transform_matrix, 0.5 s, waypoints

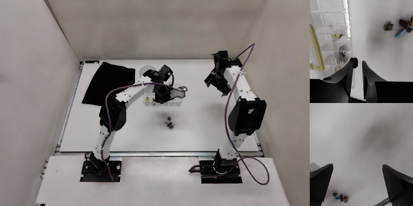R 388 -316 166, 29 -29 -91, -70 -71 1, 86. L 354 -20 106, 8 -40 -91, -99 5 -11, 17. Camera -183 23 954, 52 1 -85, 0 -100 -1
right matrix: 0.654 -0.700 0.288 0.388 -0.636 -0.714 -0.292 -0.316 0.410 0.008 -0.912 0.166; gripper: 0.086
left matrix: -0.093 -0.992 0.082 0.354 -0.916 0.053 -0.398 -0.020 0.390 -0.112 -0.914 0.106; gripper: 0.017

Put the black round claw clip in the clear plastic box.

right matrix: 0.654 -0.699 0.289 0.388 -0.635 -0.715 -0.292 -0.316 0.411 0.007 -0.912 0.166
left matrix: -0.114 -0.976 0.187 0.397 -0.910 0.027 -0.414 0.002 0.399 -0.218 -0.891 0.092; gripper: 0.010
